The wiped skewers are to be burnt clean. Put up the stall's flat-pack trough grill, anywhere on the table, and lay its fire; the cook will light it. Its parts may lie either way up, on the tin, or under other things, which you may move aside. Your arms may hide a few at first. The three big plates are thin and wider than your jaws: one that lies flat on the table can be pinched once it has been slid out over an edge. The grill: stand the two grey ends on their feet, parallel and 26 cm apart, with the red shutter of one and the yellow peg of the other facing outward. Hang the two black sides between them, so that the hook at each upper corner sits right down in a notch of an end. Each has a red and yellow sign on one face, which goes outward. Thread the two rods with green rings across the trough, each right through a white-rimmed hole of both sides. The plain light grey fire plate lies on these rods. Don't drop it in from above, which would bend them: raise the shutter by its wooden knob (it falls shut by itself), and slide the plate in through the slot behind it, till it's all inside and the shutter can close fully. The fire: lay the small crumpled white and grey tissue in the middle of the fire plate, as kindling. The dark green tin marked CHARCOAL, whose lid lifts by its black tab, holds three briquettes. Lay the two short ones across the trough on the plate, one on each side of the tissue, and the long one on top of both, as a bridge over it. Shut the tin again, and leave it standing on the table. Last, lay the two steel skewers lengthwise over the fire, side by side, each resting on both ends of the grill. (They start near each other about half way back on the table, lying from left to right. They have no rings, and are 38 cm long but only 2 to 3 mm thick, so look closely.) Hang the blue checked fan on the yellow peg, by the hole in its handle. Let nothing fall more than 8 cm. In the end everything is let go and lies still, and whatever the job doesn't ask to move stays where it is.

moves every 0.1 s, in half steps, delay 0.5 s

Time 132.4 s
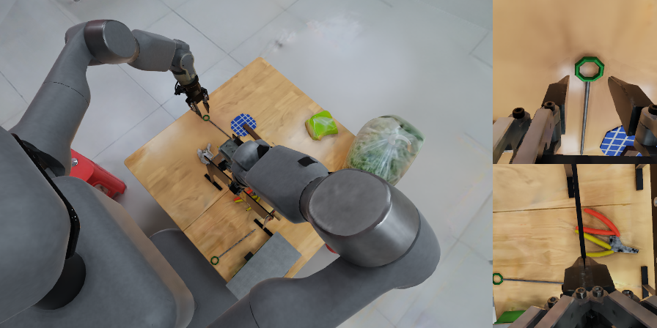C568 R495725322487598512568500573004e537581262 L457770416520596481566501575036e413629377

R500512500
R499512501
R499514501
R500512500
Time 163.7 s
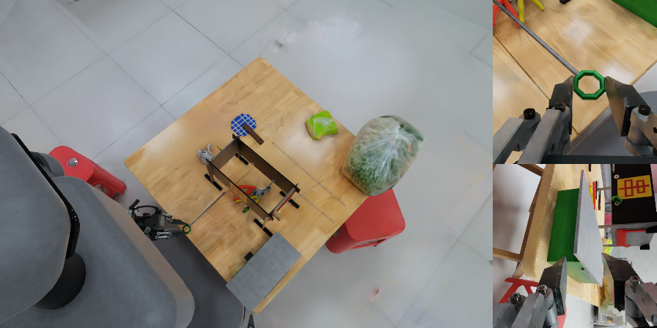C568 R505760229505526596501403526035e535658165 L451754295578562502503499400029e321651300

L506494500
L503496500
L503496500
hold
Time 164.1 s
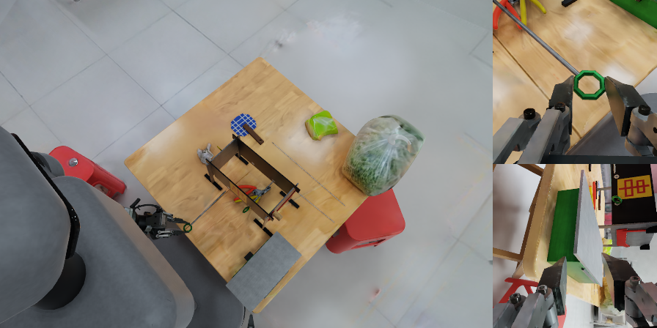C568 R505760229505526596501403526035e535658165 L452754296578562502503499400029e321651299

hold
hold
hold
L503500506
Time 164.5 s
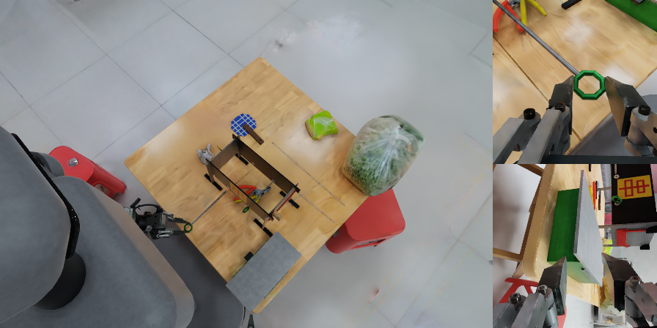C568 R505760229505526596501403526035e535658165 L452753296579562502503499400029e321651299

L507498510499498501490
L511496515
L513492515
L509496513
L505500509
L504504507
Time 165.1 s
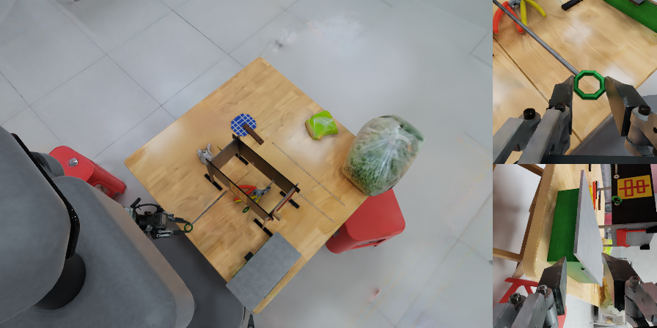C568 R505760229505526596501403526035e535658165 L452753296579562502503499400029e321651299

L504506504
L505506506
L507504502
L508500503
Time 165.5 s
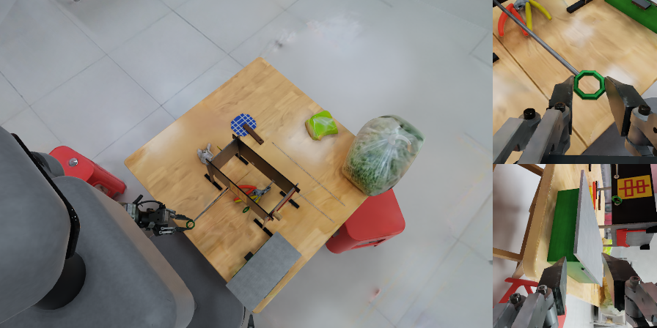C568 R505760229505526596501403526035e535658165 L454752298579562502504499400029e321652299

L508498503
L508498506
L508500509
L505500506
